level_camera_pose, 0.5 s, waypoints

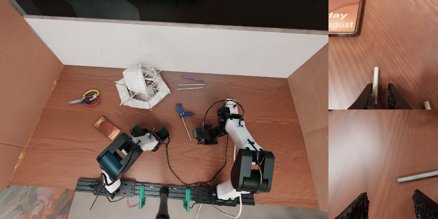R 186 828 190, -58 81 -11, -18 1 98, 45. L -167 896 237, -64 58 50, 61 -1 79, 13. Camera 914, 0 92 40, 100 0 0
R547707298442581489482501598045 L458724309436558550561499579013

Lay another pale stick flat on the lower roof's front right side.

R547707298442581489482500598046 L457726308435558548561502579012
